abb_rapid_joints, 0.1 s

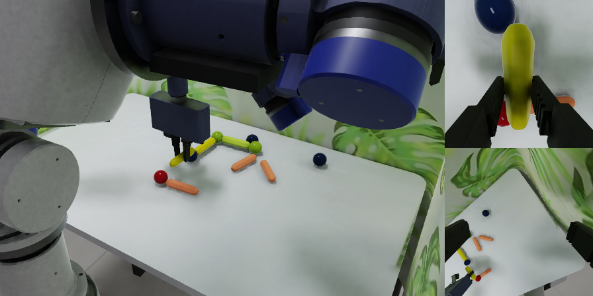R joints -25 120 126 -132 -50 125 -20, 459 -403 354, 29 -2 -96, -64 -75 -18, 82. L joints 30 105 -36 -76 -23 108 -55, 400 73 58, 0 0 -100, -9 -100 0, 21. Camera -346 -452 622, 75 41 -52, 48 -88 0
T_ROB_R: MoveAbsJ [-25.4,119.9,125.7,-132.2,-49.9,124.6,-20.1], vmax, fine, tool0;
T_ROB_R: g_MoveTo 81.7;
T_ROB_L: MoveAbsJ [29.9,104.7,-35.5,-76.2,-23.1,108.0,-54.8], vmax, fine, tool0;
T_ROB_L: g_MoveTo 21.2;

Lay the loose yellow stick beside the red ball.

T_ROB_L: MoveAbsJ [32.5,104.6,-35.8,-72.5,-20.3,103.9,-51.4], vmax, fine, tool0;
T_ROB_L: g_MoveTo 10.5;
